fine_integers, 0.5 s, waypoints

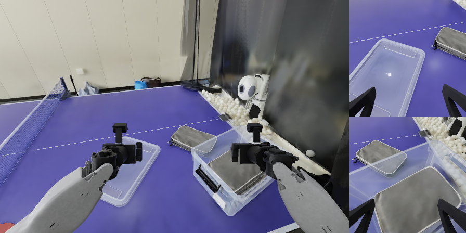R 594 -215 263, 83 0 -56, 0 -100 1, 89. L 595 243 264, 84 0 -55, 0 -100 0, 89. Base. Head 0 33. Camera 151 59 711, 83 0 -55, 0 -100 0
59357,-21523,26250,27650,78,14789,8941,59526,24318,26409,27615,27,14976,8942,0,0,0,0,5813

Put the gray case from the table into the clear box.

59359,-21523,26256,27648,92,14799,8941,59524,24344,26410,27601,38,15004,8942,2203,1262,-205,0,5813
